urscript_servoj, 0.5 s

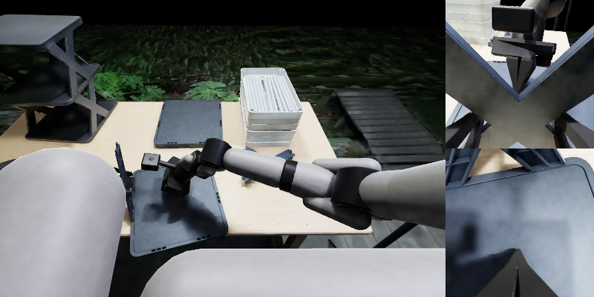R joints -31 1 -65 -81 3 40 -35, 430 225 25, 0 62 -78, 100 2 1, 0. L joints -3 69 -31 -73 67 -46 -86, 406 311 84, 25 -96 -12, -97 -25 1, 62. Torso joints 621. Base. Camera 61 61 581, 69 -1 -72, 0 -100 1
servoj([-0.5334, 0.0129, -1.1309, -1.4207, 0.0522, 0.6994, -0.6044]) # right
rq_move(255) # right
servoj([-0.0599, 1.2035, -0.5388, -1.2787, 1.1739, -0.8000, -1.5020]) # left
rq_move(79) # left
set_torso([0.621])
set_base([0.000, 0.000, 0.0000])

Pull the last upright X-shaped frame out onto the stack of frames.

servoj([-0.5338, 0.0110, -1.1327, -1.4140, 0.0544, 0.7123, -0.6076]) # right
servoj([-0.0637, 1.2324, -0.5532, -1.3096, 1.1833, -0.8043, -1.4825]) # left
rq_move(108) # left
